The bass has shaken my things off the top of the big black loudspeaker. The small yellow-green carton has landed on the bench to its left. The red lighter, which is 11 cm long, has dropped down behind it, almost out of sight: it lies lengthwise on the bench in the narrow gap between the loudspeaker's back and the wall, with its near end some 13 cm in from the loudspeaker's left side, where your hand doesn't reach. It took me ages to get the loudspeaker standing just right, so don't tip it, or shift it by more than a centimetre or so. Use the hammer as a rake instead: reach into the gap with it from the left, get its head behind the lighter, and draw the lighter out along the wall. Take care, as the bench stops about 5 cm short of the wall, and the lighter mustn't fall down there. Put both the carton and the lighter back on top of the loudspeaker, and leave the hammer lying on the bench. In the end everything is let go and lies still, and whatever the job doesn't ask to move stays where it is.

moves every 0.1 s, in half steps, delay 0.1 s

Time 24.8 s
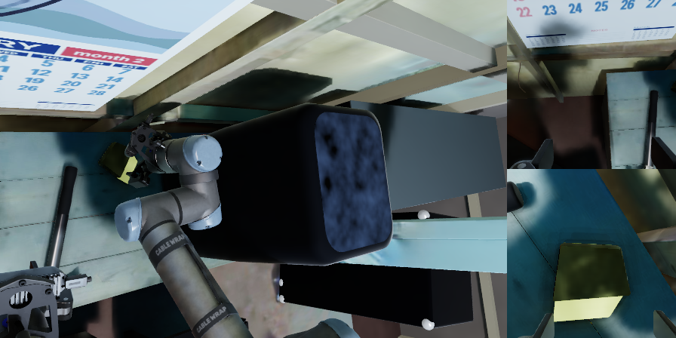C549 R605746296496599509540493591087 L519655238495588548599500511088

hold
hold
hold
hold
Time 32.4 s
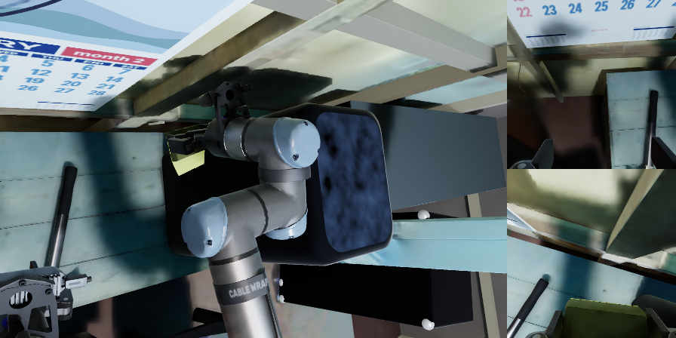C549 R602677300490597522591499542074 L519655238495588548599500511088

R530324498496554501490
R526354497498544500490
R522384498498536500490
R516424497498522500490
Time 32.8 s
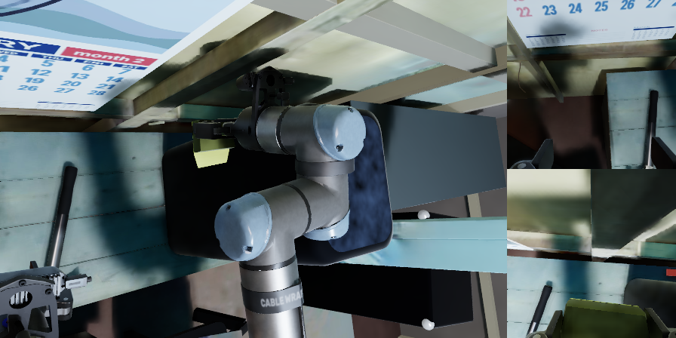C549 R605657300495597523598500522074 L519655238495588548599500511088

R510454498500514500490
R506474499500508500490
R504486499
R504492499
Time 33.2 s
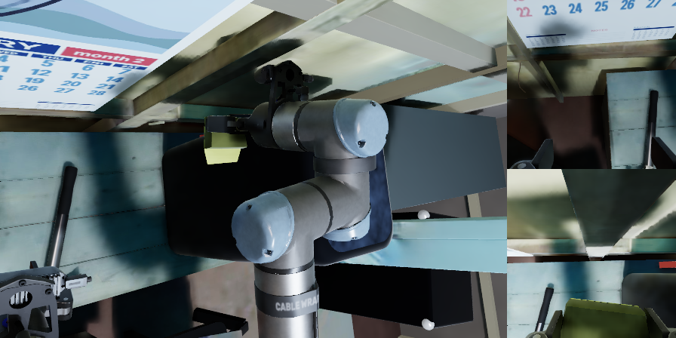C549 R606650299496597523599500515074 L519655238495588548599500511088

R502496500
hold
hold
hold
